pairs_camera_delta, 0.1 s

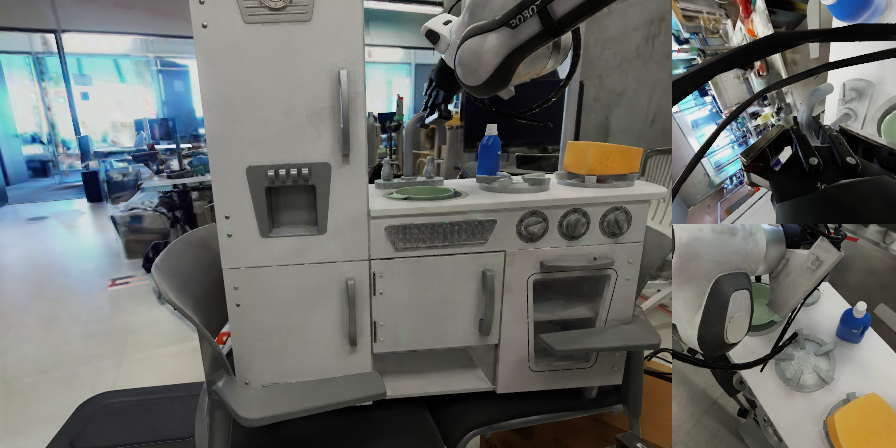R 200 -235 834, -19 41 89, -3 91 -42, 27. Camera 215, -5 -97 -24

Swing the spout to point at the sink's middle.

position x=-1 y=+6 z=-12 rotation rx=-3.9 ry=+2.8 rz=+4.3 grip=+15
